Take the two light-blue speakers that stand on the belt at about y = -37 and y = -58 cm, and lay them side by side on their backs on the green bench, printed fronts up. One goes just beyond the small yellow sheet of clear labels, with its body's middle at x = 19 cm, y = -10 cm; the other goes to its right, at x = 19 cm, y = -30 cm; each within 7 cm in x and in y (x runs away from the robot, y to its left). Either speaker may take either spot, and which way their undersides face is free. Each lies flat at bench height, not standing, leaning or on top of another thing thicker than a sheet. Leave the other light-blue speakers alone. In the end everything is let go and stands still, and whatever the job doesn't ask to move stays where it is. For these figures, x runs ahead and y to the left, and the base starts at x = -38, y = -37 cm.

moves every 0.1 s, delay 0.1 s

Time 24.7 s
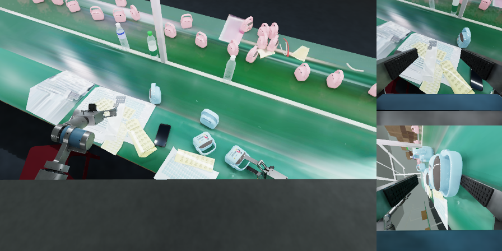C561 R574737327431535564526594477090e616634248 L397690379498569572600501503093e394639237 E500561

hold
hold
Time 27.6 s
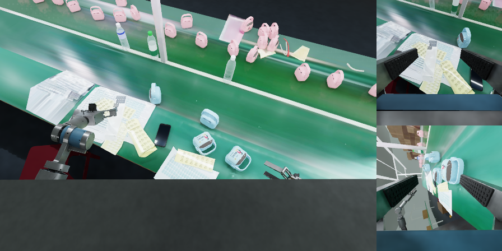C561 R590717313432535564526594476090e605636219 L397690380498569572600501503093e394639237 E500561

done
